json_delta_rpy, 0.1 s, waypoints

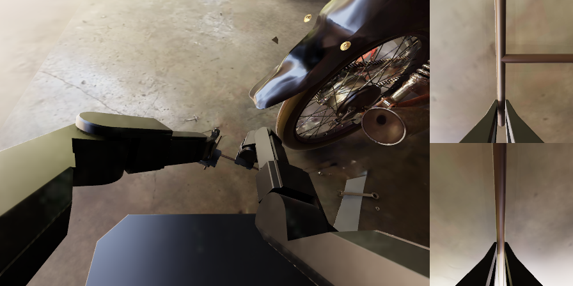R 527 -93 55, 4 7 -100, -91 41 -1, 9. L 530 49 54, 8 -5 -100, -42 -91 1, 9. Base. Camera 219 23 755, 49 -1 -87, 0 -100 0

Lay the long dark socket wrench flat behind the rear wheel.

{"right": {"position": {"x": -0.3, "y": -2.9, "z": -0.7}, "rotation": {"roll": 0.1, "pitch": 0.3, "yaw": 0.0}, "grip": 0.00}, "left": {"position": {"x": -0.1, "y": -0.4, "z": 0.1}, "rotation": {"roll": 0.3, "pitch": 0.4, "yaw": 0.3}, "grip": 0.00}, "base": {"forward": 11.4, "left": 16.7, "turn_left": -1.6}}
